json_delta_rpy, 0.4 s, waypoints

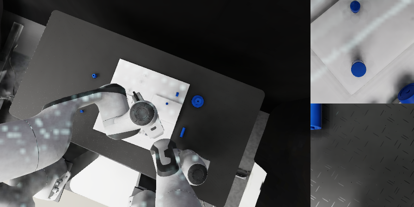R 305 -333 27, 1 1 -100, 0 -100 -1, 8. L 422 -106 121, -3 -3 -100, -64 -76 4, 37. Camera 448 -132 910, 4 2 -100, 35 -94 0

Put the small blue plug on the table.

{"right": {"position": {"x": -7.4, "y": 0.4, "z": -2.1}, "rotation": {"roll": -0.2, "pitch": 0.6, "yaw": 0.2}, "grip": 0.00}, "left": {"position": {"x": 2.2, "y": 0.7, "z": 3.7}, "rotation": {"roll": 1.6, "pitch": -1.3, "yaw": 0.0}, "grip": 0.51}}
